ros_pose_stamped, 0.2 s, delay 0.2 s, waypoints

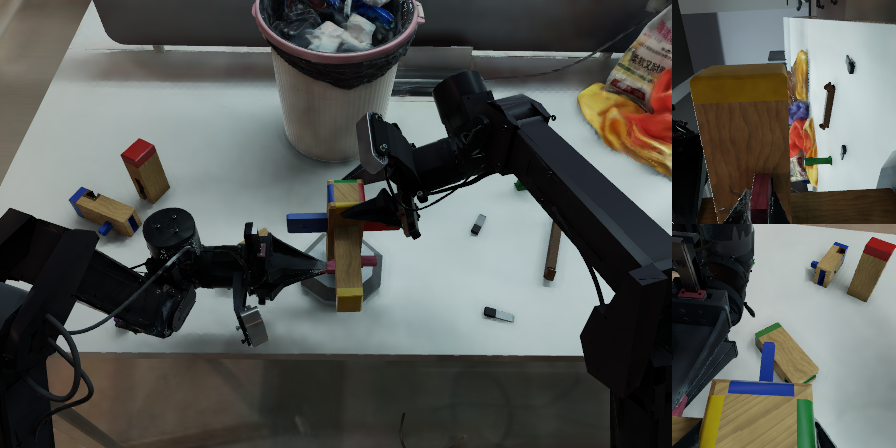R 423 9 185, -9 86 -49, 99 11 0, 48. L 350 48 127, 5 -100 1, 1 -1 -100, 7. Camera -2 12 716, 58 2 -81, 6 -100 2
right_pose: {position: {x: 0.4230, y: 0.0087, z: 0.1855}, orientation: {x: -0.577, y: -0.643, z: -0.336, w: 0.375}}
right_gripper: {position: 0.0478}
left_pose: {position: {x: 0.3503, y: 0.0481, z: 0.1268}, orientation: {x: -0.016, y: 0.705, z: -0.709, w: 0.020}}
left_gripper: {position: 0.0072}

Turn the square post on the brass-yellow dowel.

right_pose: {position: {x: 0.4230, y: 0.0087, z: 0.1855}, orientation: {x: -0.578, y: -0.643, z: -0.336, w: 0.373}}
right_gripper: {position: 0.0340}
left_pose: {position: {x: 0.3525, y: 0.0462, z: 0.1268}, orientation: {x: -0.015, y: 0.706, z: -0.708, w: 0.017}}
left_gripper: {position: 0.0343}
